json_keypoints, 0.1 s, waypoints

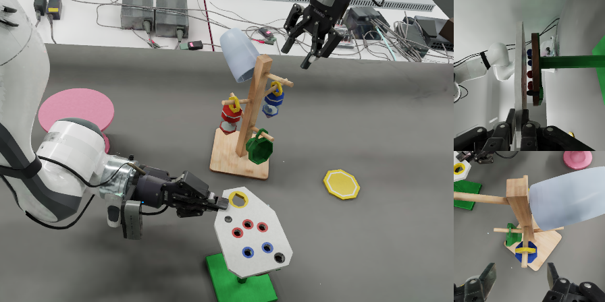R 562 -120 306, -20 35 -92, 90 43 -4, 63. L 258 71 175, -33 -94 1, -1 -1 -100, 9. Camera -116 197 787, 63 -19 -75, -13 -98 14
{"right": {"points": [586.8, -161.5, 415.9, 525.2, -137.7, 307.5, 599.7, -101.9, 304.6]}, "left": {"points": [297.3, 184.6, 173.6, 257.5, 71.2, 160.3, 257.7, 71.4, 189.1]}}

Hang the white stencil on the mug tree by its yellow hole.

{"right": {"points": [586.0, -162.6, 415.9, 524.6, -138.1, 307.5, 599.3, -102.2, 305.0]}, "left": {"points": [297.8, 186.9, 189.8, 258.3, 73.5, 179.9, 258.5, 73.5, 200.4]}}
